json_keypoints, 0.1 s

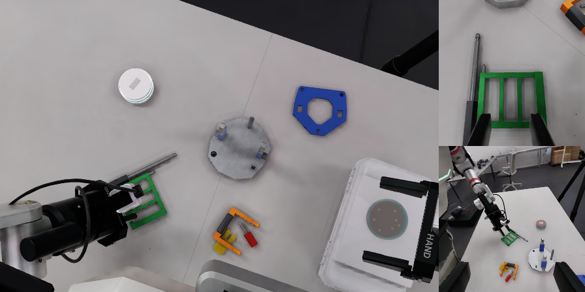R 242 -175 396, -7 94 -33, 99 2 -14, 88. L 140 211 46, 41 -40 -82, -70 -72 0, 40. Camera 165 19 1067, 15 5 -99, 33 -94 0
{"right": {"points": [250.1, -287.4, 435.7, 188.6, -175.6, 403.4, 295.5, -173.6, 387.7]}, "left": {"points": [90.9, 258.3, 144.4, 119.1, 189.4, 45.7, 160.6, 232.1, 45.6]}}

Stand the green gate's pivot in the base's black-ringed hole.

{"left": {"points": [92.2, 257.6, 140.3, 120.4, 188.8, 41.5, 161.9, 231.6, 41.6]}}
